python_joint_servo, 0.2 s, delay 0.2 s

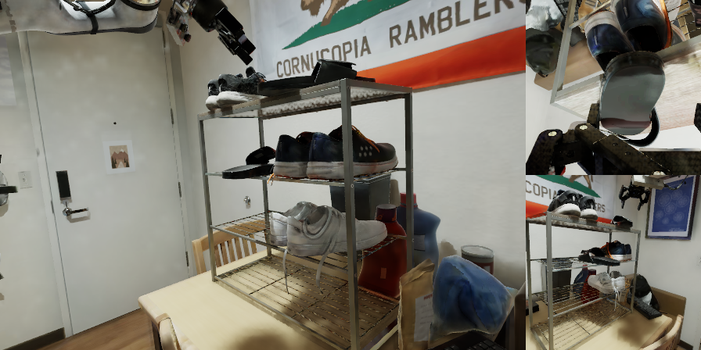R joints -23 -7 19 -76 -19 103 31, 585 -104 723, 51 -39 -77, 60 80 0, 88. Camera 84 -655 524, 68 73 -12, 73 -68 -7
arm.servo_j([-0.393, -0.129, 0.330, -1.331, -0.339, 1.806, 0.541])
arm.gripper.move(0.088)

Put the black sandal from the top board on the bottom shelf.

arm.servo_j([-0.410, -0.120, 0.305, -1.453, -0.283, 1.883, 0.518])
